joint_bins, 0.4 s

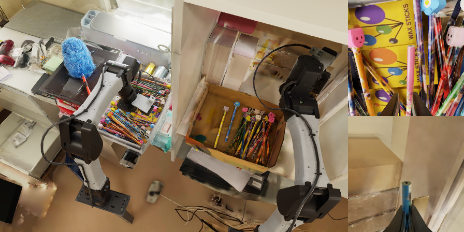R joints 11 106 113 -16 47 -2, 529 -336 426, 79 -60 -11, -58 -80 16, 6. L joints -2 103 100 -83 9 98, 342 271 179, 6 -16 -98, -98 17 -9, 14. Camera -97 -2 962, 50 13 -86, 28 -96 2

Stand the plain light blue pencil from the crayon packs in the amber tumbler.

128 128 126 130 128 126 0 128 127 127 128 129 128 35
